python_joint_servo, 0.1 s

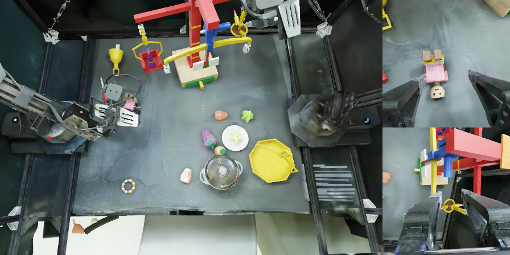R joints -20 -22 -2 -5 74 -43, 136 -140 412, 29 56 -78, 83 26 50, 27. L joints -21 -3 57 58 56 -138, 65 217 62, 67 -23 -71, -30 -95 3, 63. Camera -257 -3 828, 29 0 -96, -2 -100 0
right.servo_j([-0.349, -0.379, -0.032, -0.087, 1.291, -0.752])
right.gripper.move(0.027)
left.servo_j([-0.366, -0.051, 0.999, 1.016, 0.974, -2.402])
left.gripper.move(0.063)

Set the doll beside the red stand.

right.gripper.move(0.028)
left.servo_j([-0.439, -0.048, 1.019, 0.979, 0.984, -2.412])
